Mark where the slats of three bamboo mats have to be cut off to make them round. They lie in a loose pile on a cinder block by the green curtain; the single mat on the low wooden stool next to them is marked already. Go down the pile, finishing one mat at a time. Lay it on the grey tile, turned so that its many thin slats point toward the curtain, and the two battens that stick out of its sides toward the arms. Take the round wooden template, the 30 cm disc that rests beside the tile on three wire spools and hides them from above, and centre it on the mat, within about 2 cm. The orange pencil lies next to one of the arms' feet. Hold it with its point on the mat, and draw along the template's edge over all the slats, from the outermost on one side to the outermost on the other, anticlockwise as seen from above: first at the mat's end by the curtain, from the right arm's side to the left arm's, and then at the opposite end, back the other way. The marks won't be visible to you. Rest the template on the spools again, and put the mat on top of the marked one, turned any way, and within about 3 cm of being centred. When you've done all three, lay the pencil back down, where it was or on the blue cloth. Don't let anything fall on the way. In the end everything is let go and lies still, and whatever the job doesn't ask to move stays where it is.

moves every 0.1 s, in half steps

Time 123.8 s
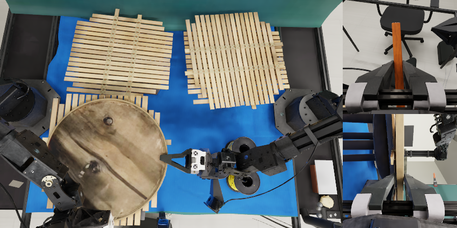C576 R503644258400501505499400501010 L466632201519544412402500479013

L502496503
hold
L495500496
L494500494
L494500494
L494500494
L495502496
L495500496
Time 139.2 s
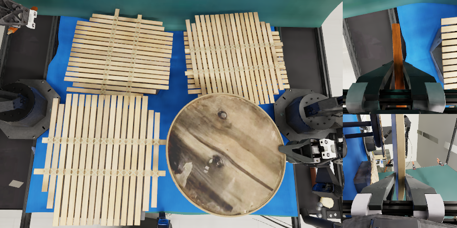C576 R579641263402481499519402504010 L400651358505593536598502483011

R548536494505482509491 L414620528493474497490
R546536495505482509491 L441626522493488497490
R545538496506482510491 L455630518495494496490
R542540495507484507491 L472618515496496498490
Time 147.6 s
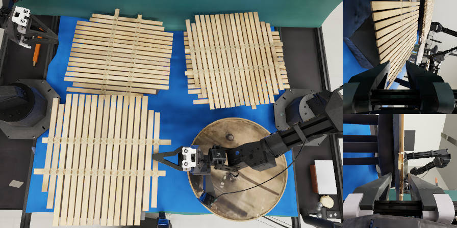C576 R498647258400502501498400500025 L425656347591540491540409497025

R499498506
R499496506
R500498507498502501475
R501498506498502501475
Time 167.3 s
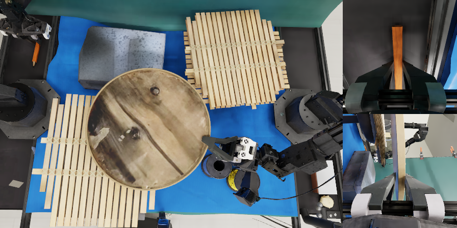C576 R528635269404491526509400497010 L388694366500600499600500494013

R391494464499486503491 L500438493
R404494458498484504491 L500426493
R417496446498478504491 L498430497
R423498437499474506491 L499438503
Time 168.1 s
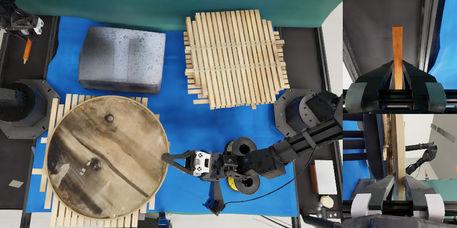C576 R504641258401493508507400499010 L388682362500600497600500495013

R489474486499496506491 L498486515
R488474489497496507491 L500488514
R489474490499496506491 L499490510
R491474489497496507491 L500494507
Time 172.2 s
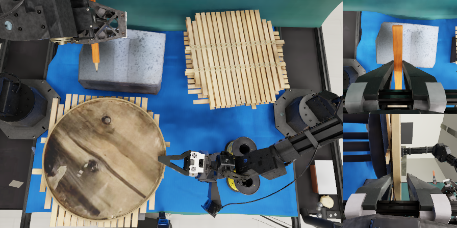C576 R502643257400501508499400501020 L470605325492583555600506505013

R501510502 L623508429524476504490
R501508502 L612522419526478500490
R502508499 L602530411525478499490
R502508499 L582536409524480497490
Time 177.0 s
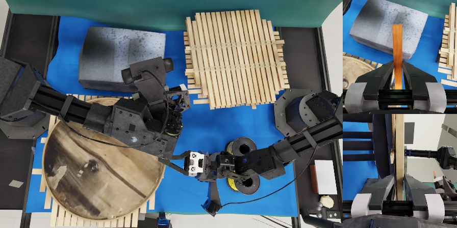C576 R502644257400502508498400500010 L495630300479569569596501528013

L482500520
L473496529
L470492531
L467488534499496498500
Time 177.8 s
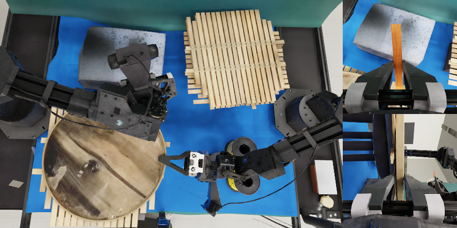C576 R502644257400502508498400500010 L487632308478569569596502528013

L462488530
L460488527
L462490526
L463492523
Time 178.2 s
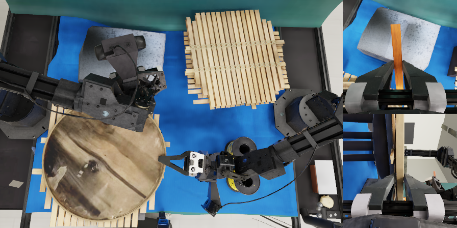C576 R502644257400502508498400500010 L481631312478569569596502529013

L460492523
L460492523
L459492521
L459494518
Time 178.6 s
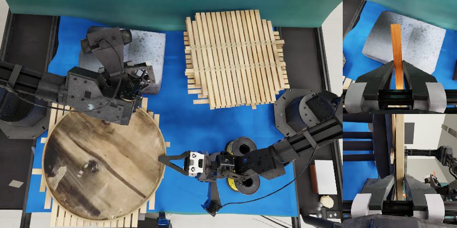C576 R502644257400502508498400500010 L475631315478569569596502529013

L458494516
L458496516
L459496514
L458496512502502499500
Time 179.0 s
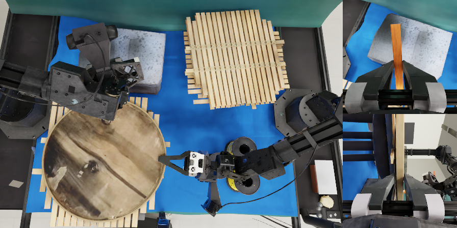C576 R502644257400502508498400500010 L468631317478569569596502528013

L457498510
L458498507502504499500
L459498506502506499500
L462498503502508499500
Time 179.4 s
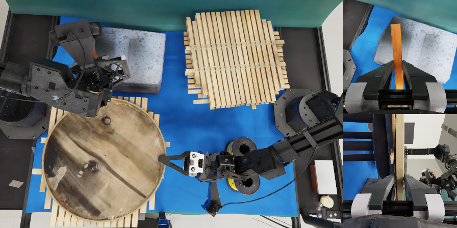C576 R502644257400502508498400500010 L461631318480569569596501526013

L462500500502510499500
L463500497503510498500
L462500495504510500500
L463500493503510501500
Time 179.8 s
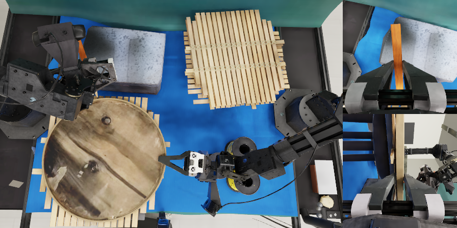C576 R502644257400502508498400500010 L454632317485569571598501521013

L463500493503508501500
L463502490502508499500
L464502487503510501500
L466502483503510501500
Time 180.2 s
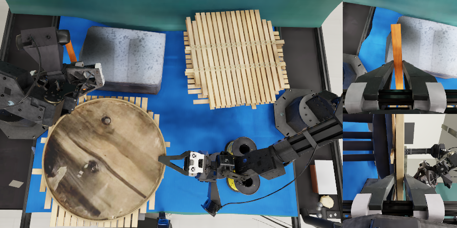C576 R502644257400502508498400500010 L448632315489569572599500515013

L465502482503510501500
L468502480503512501500
L470504478504512502500
L473504475504512502500
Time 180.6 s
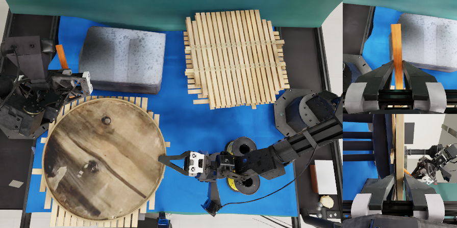C576 R502644257400502508498400500010 L443632311495569572600500508013

L473504475504512502500
L473504472504512502500
L475504471504512502500
L478504469506510501500
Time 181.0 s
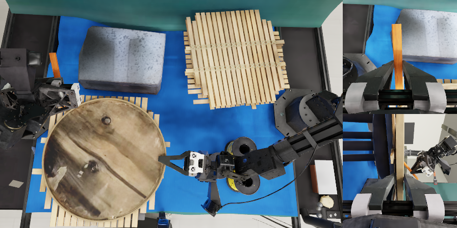C576 R502644257400502508498400500010 L439632306500568573600499500013

L481504469506510501500
L483504468505510504500
L484504467505512504500
L488504465507510503500
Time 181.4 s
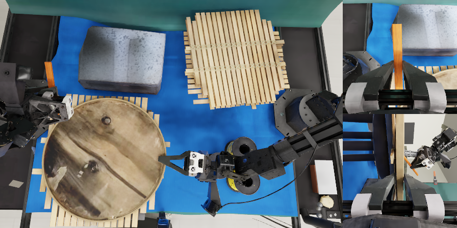C576 R502644257400502508498400500010 L436632300505568573600499493013

L490504464506510501500
L491504463506510501500
L494504464504510502500
L497502476504506502500
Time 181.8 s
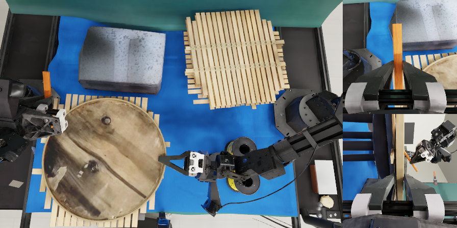C576 R502644257400502508498400500010 L434633294509566574599500487013

L499500487
L501498494
L501498494
L501498494
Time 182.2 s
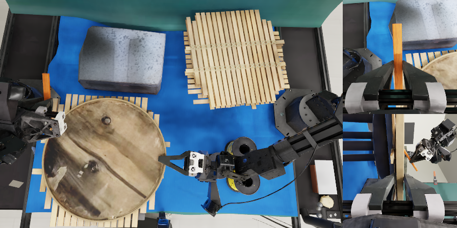C576 R502644257400502508498400500010 L434633294510566574599500487013

L502498496
hold
hold
hold
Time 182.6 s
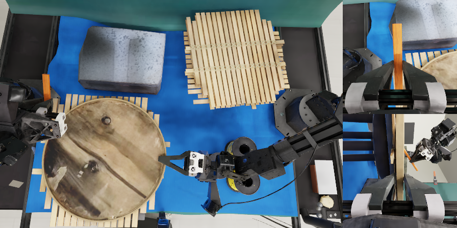C576 R502644257400502508498400500010 L434633293509566575599501487013

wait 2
L496480500
L492460503
L506466491493522504500
L521480480485544507500
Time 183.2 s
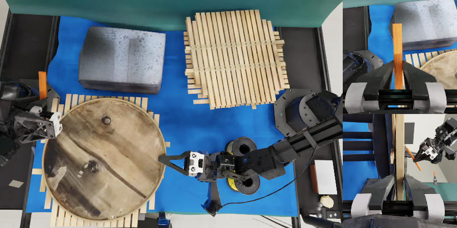C576 R502644257400502508498400500010 L434629293511566574599502484013

L539494460481572507500
L551500442478590506500
L551494423485606502500
L548488414492612498500
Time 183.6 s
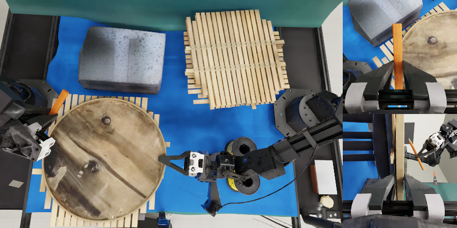C576 R502644257400502508498400500010 L443627282546575548571501430013

L528486408496616498500
L510488407501616497500
L489500410499616503500
L477510413497616511500
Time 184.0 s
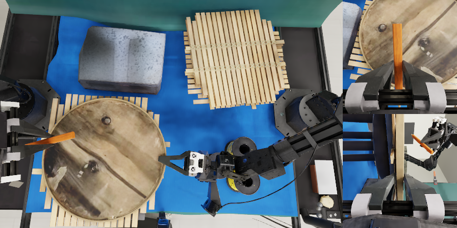C576 R502644257400502508498400500010 L444625265565576505506502400013

L463524422498608520500
L459534429497602525500
L449546437499596533500
L443550441498592539500
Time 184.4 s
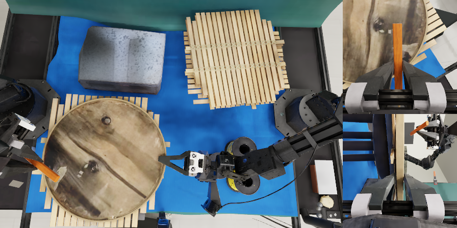C576 R502644257400502508498400500010 L436630253543585470442500419013

L438536435488590533500
L440520426475588527500
L457482419452580506500
L475450414434570492500
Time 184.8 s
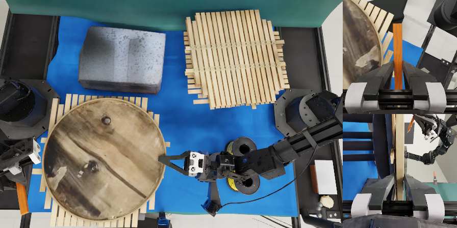C576 R502644257400502508498400500010 L427631241510581442407487466013

L502428428429550476500
L520420441432534469500
L528444462446516474500
L529468478461506482500
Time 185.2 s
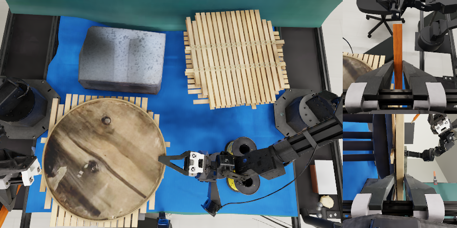C576 R502644257400502508498400500010 L429620231505555417400499493013

L524500490477498493500
L520524497488496500500
L514532500495496503500
L515536502497496502500
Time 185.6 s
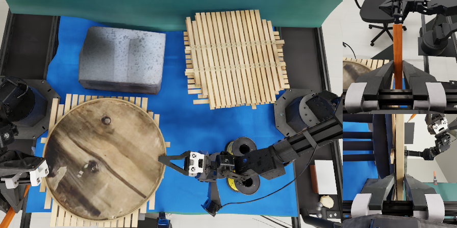C576 R502644257400502508498400500010 L431623231505550414400502495013

L513524502497494502500
L508512502496494505500
L507504500496494505500
L506502501497496502500
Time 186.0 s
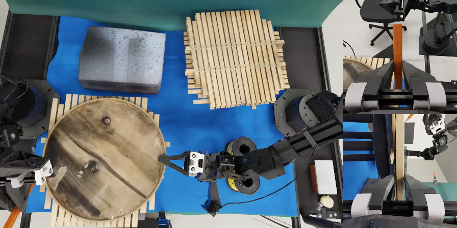C576 R502644257400502508498400500010 L432625231506550414400501494013

L506504501
L506504501
L506502501
L506500501
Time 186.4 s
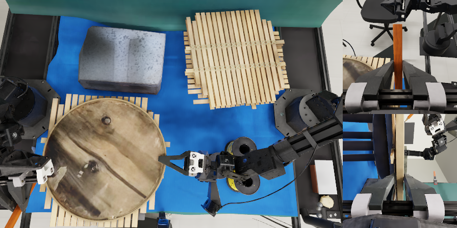C576 R502644257400502508498400500010 L432625231506549413400501493013

hold
hold
hold
hold
L503508501
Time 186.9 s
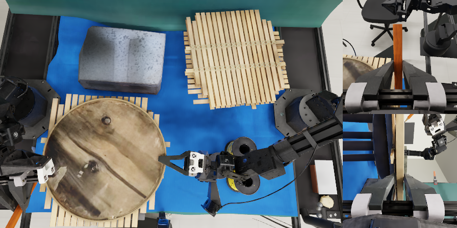C576 R502644257400502508498400500010 L433625231507549413400501493013

L506518501
L507522500
L504522500
L505518497
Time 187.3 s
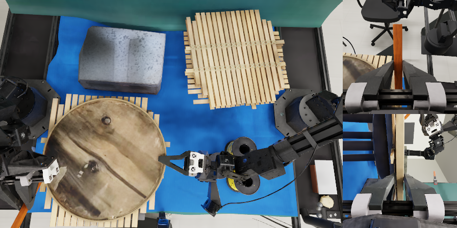C576 R502644257400502508498400500010 L434629231507549413400501493013

L503514493
L502510496
L498506497
L502504487
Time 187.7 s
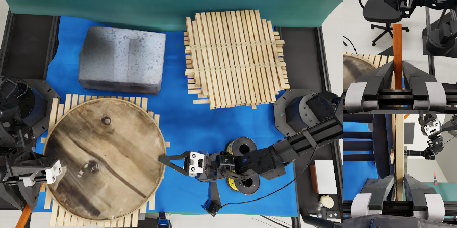C576 R502644257400502508498400500010 L435630230508548413400501491013

L504506476501500502500
L507502470
L509496466497500499500
L513490464
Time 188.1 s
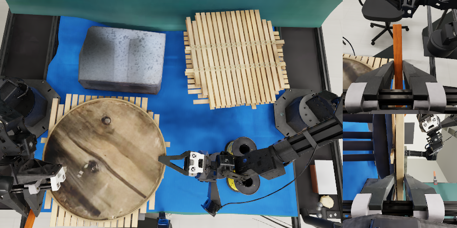C576 R502644257400502508498400500010 L436632226508549413400499490013

L513488464496498498500
L513488464
L516486464
L517484466496500498500
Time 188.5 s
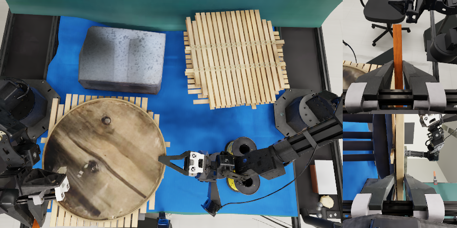C576 R502644257400502508498400500010 L439632222509549413401499489013

L518484468
L518484468497498495500
L519486467
L519484467
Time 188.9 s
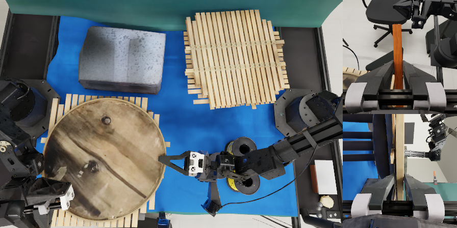C576 R502644257400502508498400500010 L443633216511549413401499487013

L522484470496498498500
L522482470
L524482471495498496500
L525484473497498495500
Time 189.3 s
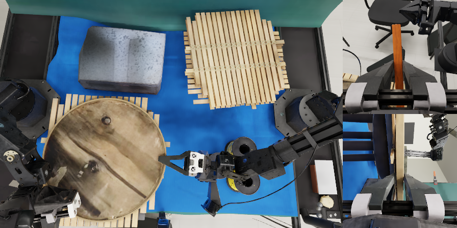C576 R502644257400502508498400500010 L446633213512548413401498485013

L525482473497500495500
L525482473497500495500
L526482474497500495500
L527482476497498495500
